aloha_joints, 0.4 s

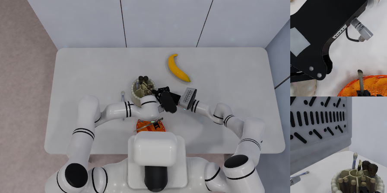R joints 34 98 -153 -45 14 -47 37, 414 -26 126, 46 85 -25, 88 -48 -1, 0. L joints -72 -113 141 72 121 76 -193, 281 -25 61, 8 -9 -99, -92 -39 -4, 6. Camera -35 30 1269, 35 -1 -94, -3 -100 0
[-1.253, -1.969, 2.460, 1.259, 2.115, 1.321, -3.375, 0.10, 0.593, 1.703, -2.664, -0.777, 0.251, -0.824, 0.642, 0.00]

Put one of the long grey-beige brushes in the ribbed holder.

[-1.001, -1.686, 2.433, 1.776, 2.245, 1.225, -3.493, 0.00, 0.593, 1.703, -2.664, -0.777, 0.251, -0.824, 0.642, 0.00]
